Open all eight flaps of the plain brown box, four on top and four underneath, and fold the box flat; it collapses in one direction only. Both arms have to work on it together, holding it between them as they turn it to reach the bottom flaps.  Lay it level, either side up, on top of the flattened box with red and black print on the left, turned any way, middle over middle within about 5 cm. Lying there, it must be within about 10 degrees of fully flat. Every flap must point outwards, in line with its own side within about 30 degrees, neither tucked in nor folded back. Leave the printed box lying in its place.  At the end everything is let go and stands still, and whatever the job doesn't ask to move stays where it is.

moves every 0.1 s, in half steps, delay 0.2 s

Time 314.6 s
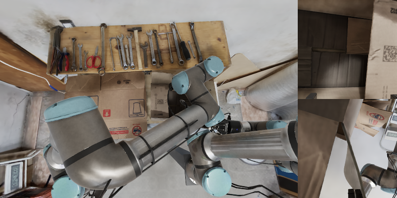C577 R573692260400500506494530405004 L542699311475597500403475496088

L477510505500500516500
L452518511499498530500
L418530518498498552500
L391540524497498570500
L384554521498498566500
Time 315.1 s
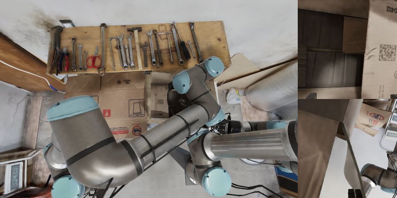C577 R573692260400500506494530405004 L539700311470595499405470496088

L382564518497500558500
L395574512498500540500
L408580508498500524500
L423566502500500512500
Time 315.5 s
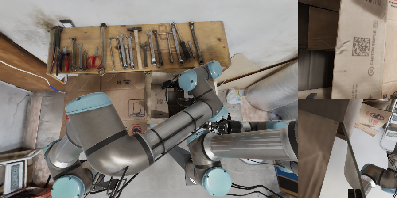C577 R573692260400500506494530405004 L528705313448585498415448496088

L435552500501500506500
L450520498
L462490500
L464450499
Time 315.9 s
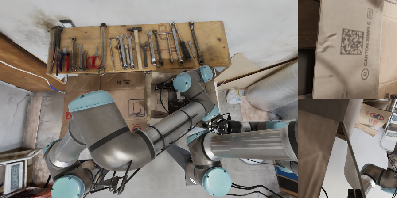C577 R573692260400500506494530405004 L517714314439579498421439497088

L464422499
L458406498500500500492
L454400499498500500492
L468424499498500502470
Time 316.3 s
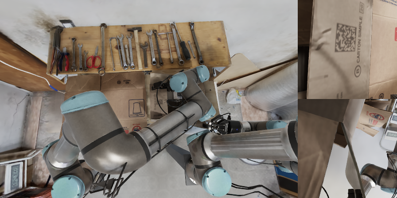C577 R573692260400500506494530405004 L512710314439579499421439497088

L484448500498500502470
R500500500500500500522 L502472500497502504460
R500500500500500500522 L516488500497502504460
R506500501500500500531 L524498502497502504460
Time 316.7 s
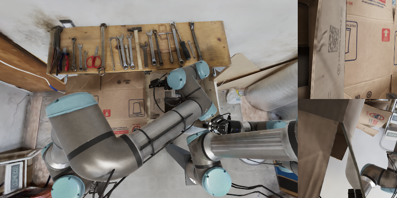C577 R573692260400500506494530405004 L508701314439579498421438498074

R512500500500500500531 L528506500497504504460
R543502498500500500530 L528508500497504504460
R569502496500500500517 L526508500497502504460
R586496509479510493521 L520506501498502502471
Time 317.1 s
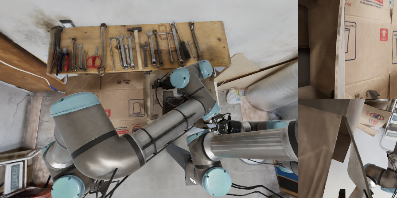C577 R573692260400500506494530405029 L511700314437578498422437499035

R589492524460520486518 L514504500500500502481
R572484543429536473519 L508502499500500500492
R551478560407548462516 L504500499
R536474570388558455516
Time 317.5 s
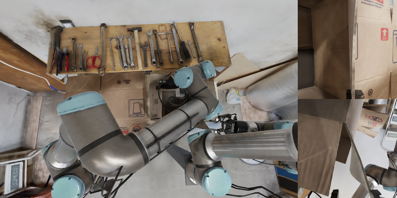C577 R582692261400502509492523403046 L513701314436577498423436500005

R523474576376566449513
R518472580369572446515
R514472579363576443513
R514470579361578442515
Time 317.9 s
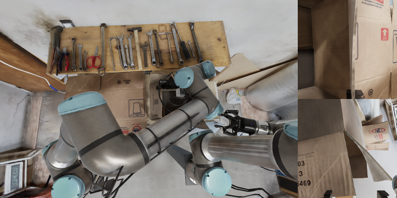C577 R588689269407528523471483406061 L513701314436577498423436500004

R514468581357580440513
R514466583357580440514
R513462585358580438512
R502484579371572442511
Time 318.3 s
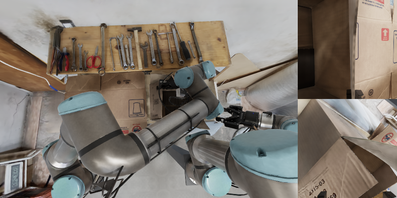C577 R589687277422558523444451433074 L514701314437577498423437500004

R489508575387566446509
R468546562412552456505
R452582547436540466500
R452588533461528476494
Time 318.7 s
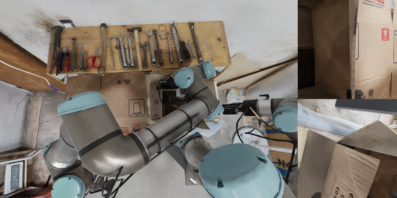C577 R589686283437577508424441473085 L514701314437577498423437500004

R459580518480516487493
R483556507491508493472
R501534504494504497472
R516520502498500498460
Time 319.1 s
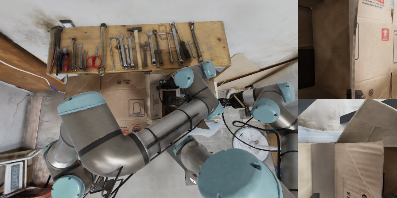C577 R584695288447585499415447495085 L514701314437577498423437500004

R526510502498500500460
R532506501500500500460
R536502501500500500460
R534500501500500500460
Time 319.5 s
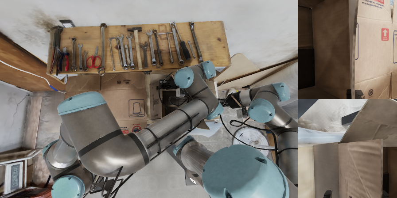C577 R585698288448585498415448497054 L514701314437577498423437500004

R532500501500500500460
R524500502500500498467
R518500501500500498477
R510500502500500498488
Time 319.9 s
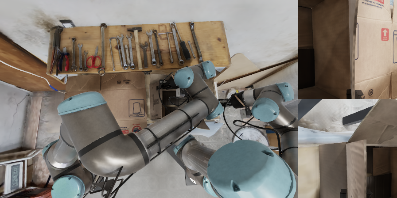C577 R589698288448585498415448497017 L514701314437577498423437500004

R506500501
R506500501
R504500501
hold
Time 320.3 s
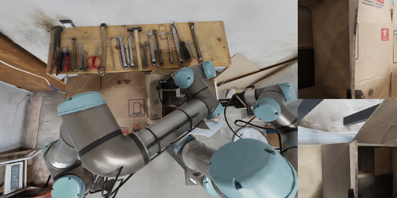C577 R590698288448585498415448497004 L514701314437577498423437500004

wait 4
R492494499500500502496 L492484499
R486488496499500504496 L484466498500500498496
R471478492501500506496 L469430493501502496496
R457468487500502510496 L455400491501502492496
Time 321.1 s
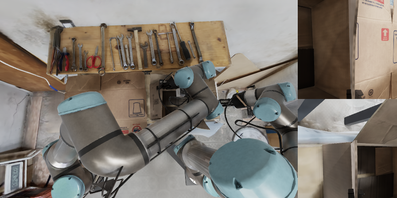C577 R591698288449586498414449497004 L514701314437577498423437500004

R440462483502502512496 L439370489502502490496
R426460481502502514496 L427348485502504488496
R411464476502502516496 L420334484502504486496
R401468475501502518496 L414326483502504484496
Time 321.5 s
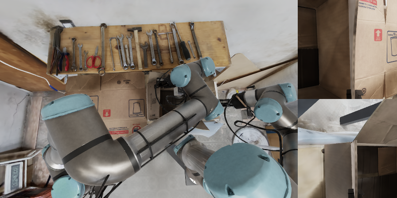C577 R587695287446584499416446497004 L509690313439579499421439500004

R385476472501504520496 L408324482503504482496
R373484473501504520496 L404324479503504480496
R353500471501504522496 L400328479503506478496
R337512469500506524496 L396332476502506476496
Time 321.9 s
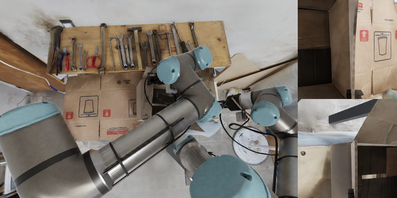C577 R576691284440580500420440498004 L499669311444583500417444501004

R323526469500506524496 L396346478502506476496
R314538470500506526496 L398360478500506476496
R310548471500506526496 L404384479500506476496
R308556473500504524496 L408402480499506478496
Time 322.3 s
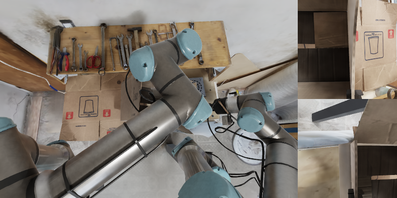C577 R557692281433574502426433499004 L487649309452588503412452503004

R308564475500504524496 L414426481499506478496
R308570475500504524496 L420442484499506480496
R316572476499504522496 L425462485499506480496
R321572477499504522496 L431474487499506482496
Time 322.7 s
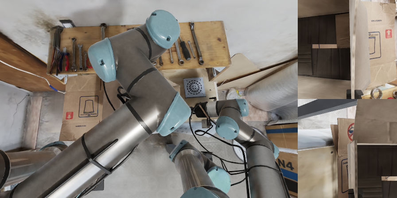C577 R535699279426567504433426500004 L476636307461592503408461505004

R337568479499504518496 L439488489498504484496
R351562479498504516496 L447496490498504486496
R366556480498502516496 L453504491498504486496
R377552481498502514496 L457508493498504488496
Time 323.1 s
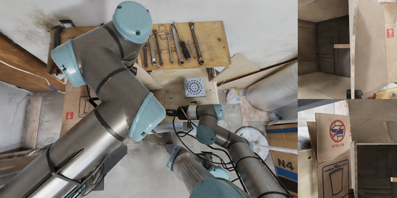C577 R514708277421560505440420501004 L468633305468595504406468507004

R387548483498502514496 L460512494498502488496
R393546484498502512496 L464514495500502490496
R397546484498502512496 L464518495500502490496
R399546485498502512496 L466520495499502492496
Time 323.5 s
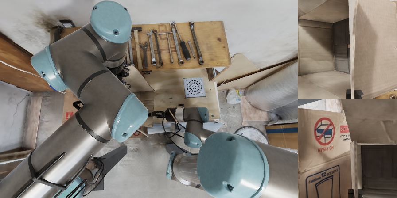C577 R499714276417556506444417502004 L462633304473596503404473509004

R397548484498502512496 L466524495497502491496
R395550486498500512496 L464528495498502490496
R387554487498500512496 L462536494498502490496
R381560486498500512496 L458542494498502490496
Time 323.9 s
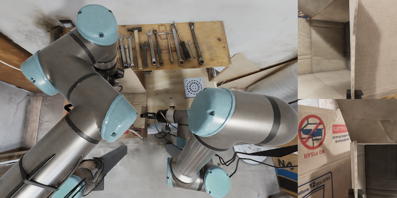C577 R487720275415552507448415503004 L458636304477597503403477510004

R373566485498502512496 L457548493498502488496
R369570484498502514496 L455554493498502488496
R383566484498502512496 L460554494498502490496
R399560485498500510496 L464552495497502491496
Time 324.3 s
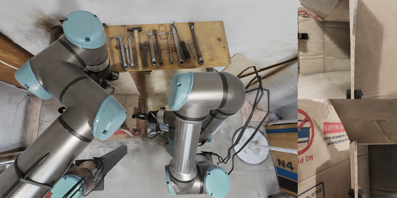C577 R473727274413549507451413503004 L453641303481598502402481511004

R429544487499500508496 L476538496499502494496
R455528489 L484526498
R475516492 L492514499
R489508494 L496508499
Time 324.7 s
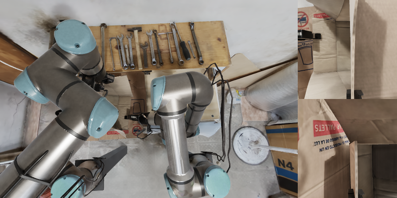C577 R461734273411545507455411504004 L449647302485599501402485512004

R495504495 L498504500
R497502495
R499502496
hold
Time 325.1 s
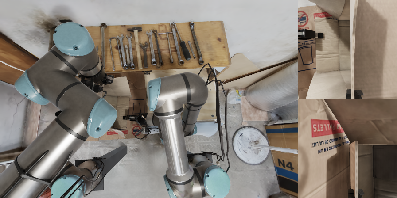C577 R459736273411544507456410504004 L448648302486599501402486512004

hold
hold
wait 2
R500500500500500500522
R500500500500500500522
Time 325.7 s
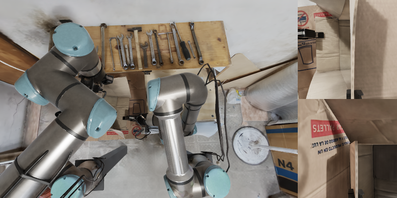C577 R458736272410544507456410504004 L448648302486599501402486512004

R500500500500500500522
R500500500500500500522
R500498502500500500513
R500498502
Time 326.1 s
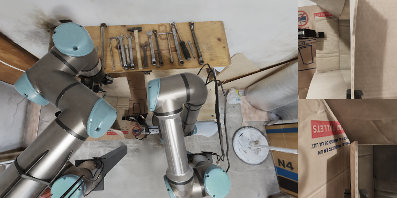C577 R458736272410544507456410504019 L448648302486599501402486512004

R500498502
hold
hold
hold
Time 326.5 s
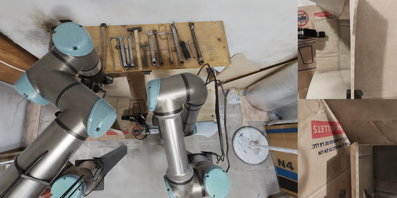C577 R458736272410544507456410504026 L448648302486599501402486512004

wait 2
R506498499
R510496500
R533486495
R555474494
R568464494
R574458495
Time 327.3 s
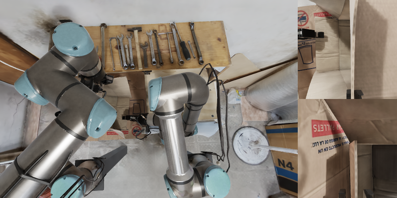C577 R460735272410544507456410504026 L448648302486599501402486512004

R555446500502500500493
R533438507502500502493
R495414519503498505483
R463394529505498507483
